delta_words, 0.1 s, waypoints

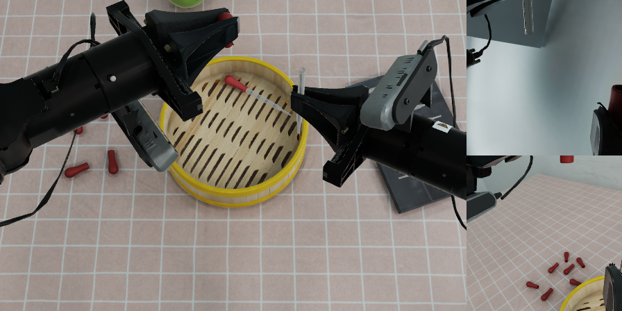R 60 562 268, -83 23 51, 56 24 80, 5. L -24 486 306, 84 13 52, -54 21 82, 10. Camera 865, -2 94 35, 100 2 0

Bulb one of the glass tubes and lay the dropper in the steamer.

R left 25 up 28 away 13 tipaway 3 ccw 3 close 5 L right 39 up 17 near 5 tipnear 1 cw 4 tipright 3 close 10
